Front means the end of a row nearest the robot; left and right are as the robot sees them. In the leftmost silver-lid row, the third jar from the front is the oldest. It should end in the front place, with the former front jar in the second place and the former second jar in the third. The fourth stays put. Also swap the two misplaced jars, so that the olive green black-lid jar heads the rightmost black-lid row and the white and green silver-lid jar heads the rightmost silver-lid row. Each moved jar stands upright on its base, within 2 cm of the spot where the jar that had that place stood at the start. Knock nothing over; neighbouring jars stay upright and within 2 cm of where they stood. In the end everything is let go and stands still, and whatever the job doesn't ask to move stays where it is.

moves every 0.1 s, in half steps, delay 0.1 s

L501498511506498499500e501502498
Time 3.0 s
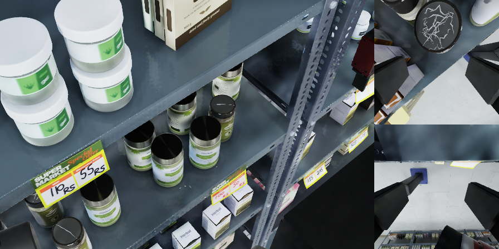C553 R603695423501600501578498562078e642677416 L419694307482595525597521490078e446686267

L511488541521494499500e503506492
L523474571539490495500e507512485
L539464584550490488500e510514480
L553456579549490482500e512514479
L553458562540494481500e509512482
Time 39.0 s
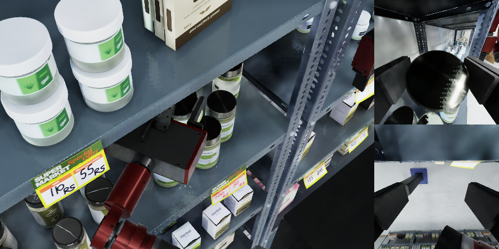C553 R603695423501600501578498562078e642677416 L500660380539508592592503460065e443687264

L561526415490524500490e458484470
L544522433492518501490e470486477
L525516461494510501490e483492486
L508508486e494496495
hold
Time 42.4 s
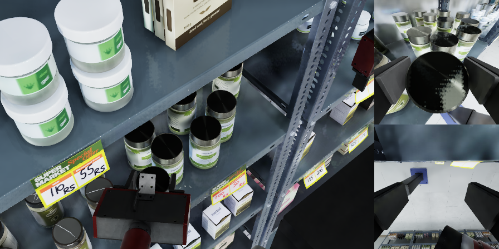C553 R603695423501600501578498562078e642677416 L483692358507549587600500492065e453696248

L494518495
L498514499
L500508500500500500514
L500502500500500500514
L498502499500500500505
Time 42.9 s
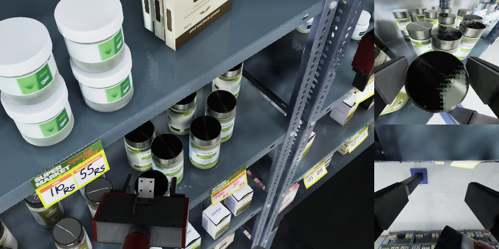C553 R603695423501600501578498562078e642677416 L483695357506549587600500493075e455697246

hold
Le509502502
Le509502502
L501492506
L499482512497498500500
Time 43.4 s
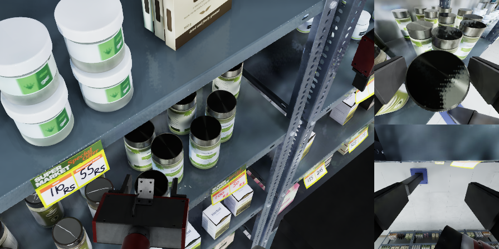C553 R603695423501600501578498562078e642677416 L483695357506549587600500493078e455697246

L499476514
L502474514
L500476513
L500476513498500499500
L501476511
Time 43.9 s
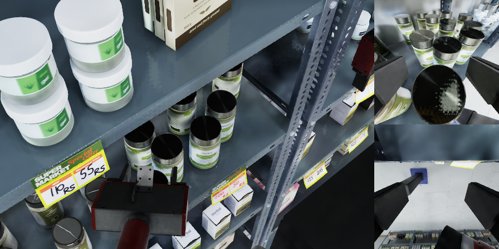C553 R603695423501600501578498562078e642677416 L482689360505550586600500494078e455696254

L503476510499500502500e511496529
L503476510
L507474511
L502484507
L500496503
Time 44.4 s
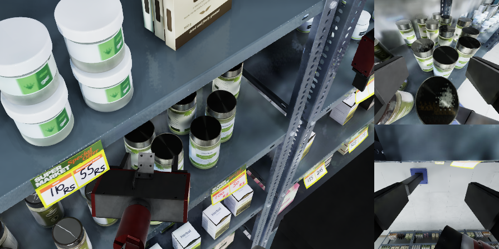C553 R603695423501600501578498562078e642677416 L483684363505551586600501494078e456694261

hold
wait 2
L499504507497500498500e499496512
L498510526491492495500e499486537
L496514548483482492500e503472568
L496514563482474491500e507458589
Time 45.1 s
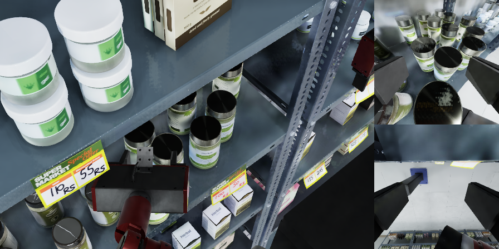C553 R603695423501600501578498562078e642677416 L482686367502556583600497499078e456691267

L493506571482466496500e509446599
L484496569484462501500e514434602
L480480561489462504500e516430591
L476474550494462508500e518432578
L481470534499470507500e517446556
